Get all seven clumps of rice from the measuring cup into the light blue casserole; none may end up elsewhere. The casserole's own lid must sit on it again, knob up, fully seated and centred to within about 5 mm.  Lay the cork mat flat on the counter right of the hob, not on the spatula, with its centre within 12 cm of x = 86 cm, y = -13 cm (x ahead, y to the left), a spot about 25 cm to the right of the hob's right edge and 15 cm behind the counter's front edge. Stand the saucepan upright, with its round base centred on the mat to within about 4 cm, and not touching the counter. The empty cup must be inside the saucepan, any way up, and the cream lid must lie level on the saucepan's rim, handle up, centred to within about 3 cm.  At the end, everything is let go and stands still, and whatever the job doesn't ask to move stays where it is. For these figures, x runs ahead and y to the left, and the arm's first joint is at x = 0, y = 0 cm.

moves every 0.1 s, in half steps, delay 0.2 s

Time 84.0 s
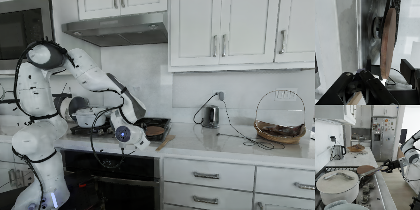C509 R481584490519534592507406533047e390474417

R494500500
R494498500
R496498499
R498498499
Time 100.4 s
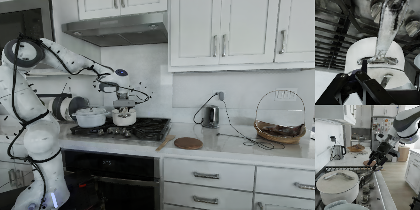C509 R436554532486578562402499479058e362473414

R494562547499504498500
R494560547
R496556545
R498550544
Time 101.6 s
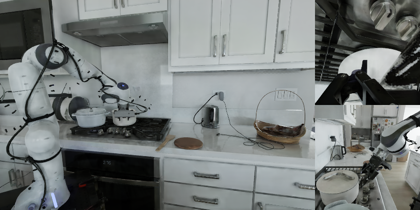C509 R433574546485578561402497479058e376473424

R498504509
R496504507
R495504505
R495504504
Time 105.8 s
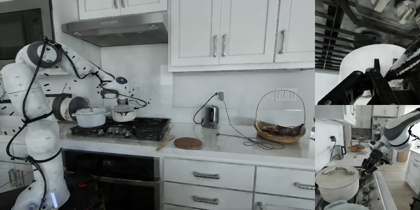C509 R433563547486576564402499480023e372472421

hold
hold
hold
hold
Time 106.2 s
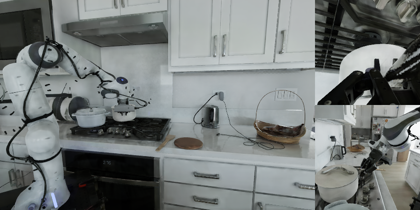C509 R433562547486576564402499480023e372472421

hold
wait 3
R499502496
R497502497
R514494484
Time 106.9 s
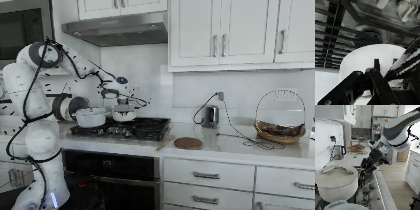C509 R433562547486575564402499480023e372472421

R529486471
R562476446500502500490
R585466425500506500490
R610466401500512500490
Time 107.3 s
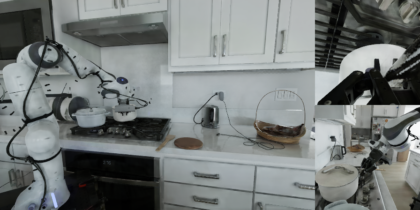C509 R438562544488575565402500482023e372472420

R623468389498516501490
R625478382498520501490
R623488381497522503490
R621496381497524503490
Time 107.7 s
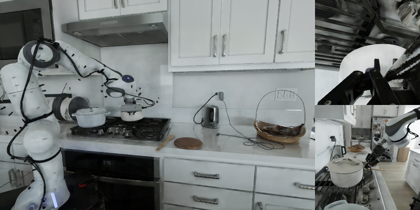C509 R456559532495575566400502491023e373472419

R617498384497524505490
R618500386497524505490
R621502390497524505490
R624504395498524507490
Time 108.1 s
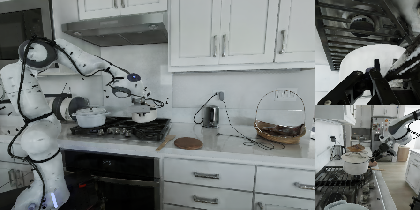C509 R477558514506575566400502507023e375472417

R629506398498524507490
R634506401498524507490
R638508399498524507490
R639508401498526507490
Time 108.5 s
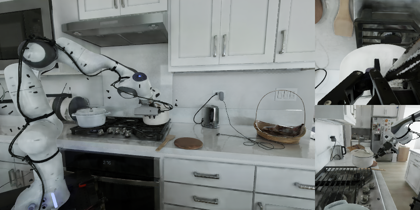C509 R498558494517574564403502523023e381473417

R641508401498526507490
R638514406498526507490
R635518409498526509490
R618540424498522509490
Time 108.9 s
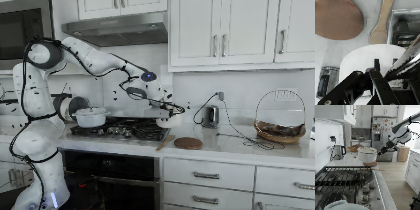C509 R516558479526574562406503535023e390474417

R603560438498518509490
R573582463496512507490
R548596485498506507490
R527594501498502507490
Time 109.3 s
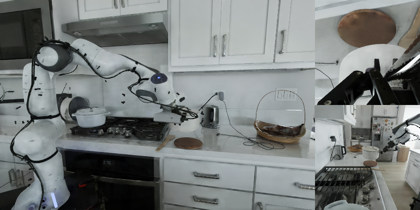C509 R532563466532575558411502546023e400476417

R516588506
R508570508
R507556510499496502490
R503544512
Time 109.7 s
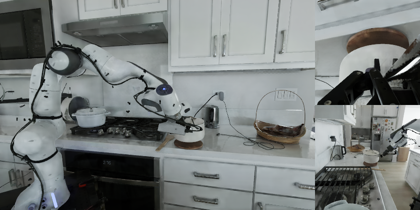C509 R536578464531576557412500548023e409480418

R500538515499496502490
R498528515
R495528514
R493526512497496503490
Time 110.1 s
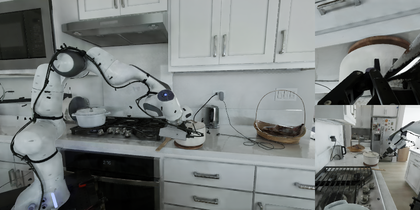C509 R537580464531576557412500548023e411481419

R491526513497496503490
R491526511497496503490
R491526511497496503490
R491526511497496503490
R490526509497496503490
R491526507497496503490
R490524503497496503490
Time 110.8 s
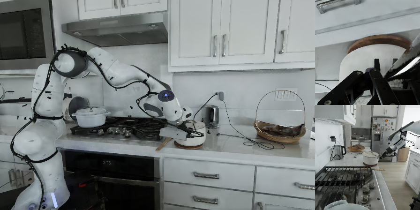C509 R537580465531576557412500547023e412481419

R490524501
R489522499
R489520499
R489520499
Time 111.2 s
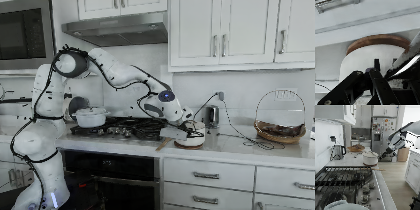C509 R537581466531576557412500547023e412481419

R489518499
R489516497
R489516497
R489516497
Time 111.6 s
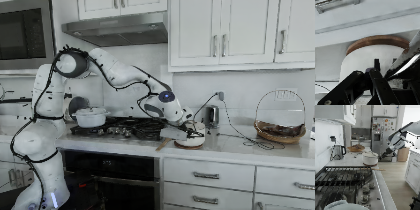C509 R537582466531576557412500547023e412481420

R489516497
R489516497
R489516497
R489516497
R489516497
R489516497
R489516497
R489516497497500503532
R489516497497500503532
R489516497497500503531
R497506497501502502522
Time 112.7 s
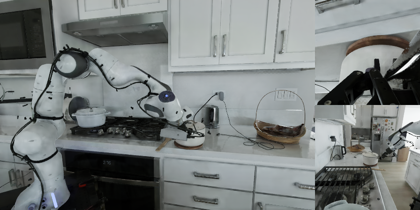C509 R536583466529577557411501545036e412481420

R500502494501504502514
R500502494501504502505
R500502494
R502502493
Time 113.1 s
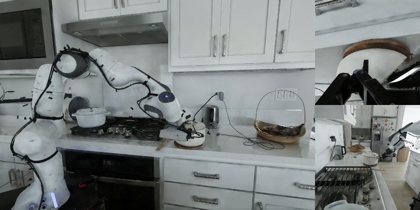C509 R536583467529577556410501544054e412481420

R502502493
R502502493
R502502493
R502502493
R502500493
R495484483
R490468470
R478442450
R469416432
R461388419503504503508
R457368419504504501508
R454356425506504500521
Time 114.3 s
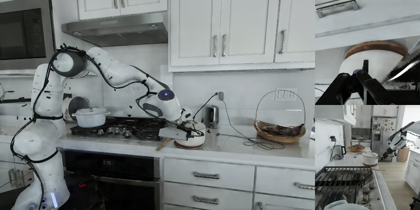C509 R534579461528578555410501544057e408479418

R452356432504504501516
R457376443504504501521
R464396454504504501513
R473428468504504501506
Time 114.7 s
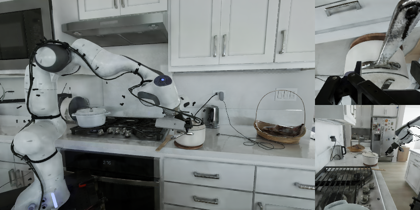C509 R529561451529578556410501545084e398476414

R480452479
R486466485
R490472486
R490470488
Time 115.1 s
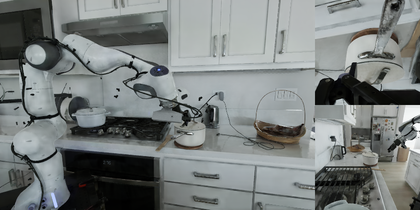C509 R528557449529578556411500545087e394474413

R492470488
R493476491
R496486495
R498496499
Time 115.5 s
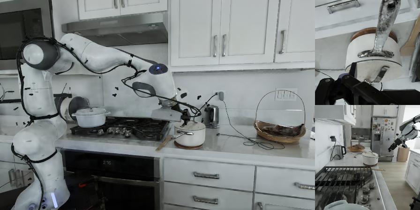C509 R527553447529577557411500546087e392474413

R501504502
R501506502
R502506501
R504504501
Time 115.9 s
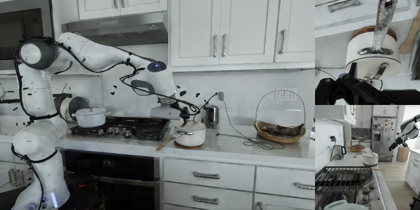C509 R526553447529577557411499546087e391474412

R504502501
R504502501
R504502501
R504502501
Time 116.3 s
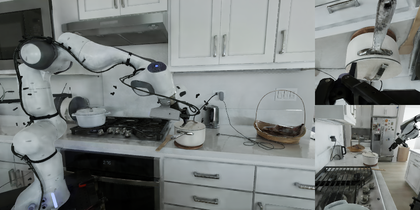C509 R526553447529577557411499546087e391474412

R504502501
R504502501
R504502501
R504502501
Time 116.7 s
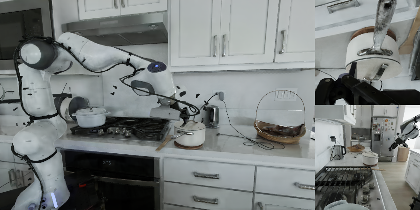C509 R526553447529577557411499546087e391474412

R504500501
R504500501
R504500501
R504498501
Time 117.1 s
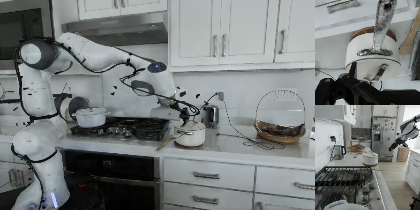C509 R526554447529577557411499546087e391474412

R504498501
R504498501
R504498501
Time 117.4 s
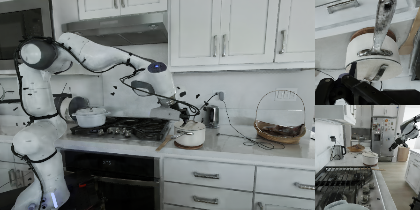C509 R526554447529577557411499546087e391474412

done
